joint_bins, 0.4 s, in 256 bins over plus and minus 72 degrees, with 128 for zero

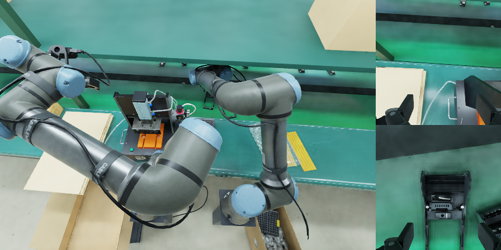R joints -71 -129 -81 -62 92 29, 708 -109 36, 0 0 -100, -19 -98 0, 88. L joints -25 -66 -102 -89 66 62, 374 442 416, 47 -1 -88, 0 -100 1, 88. Camera -126 1 953, 53 4 -85, 4 -100 -2

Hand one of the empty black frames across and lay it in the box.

127 120 133 131 128 127 255 128 128 128 128 128 128 255
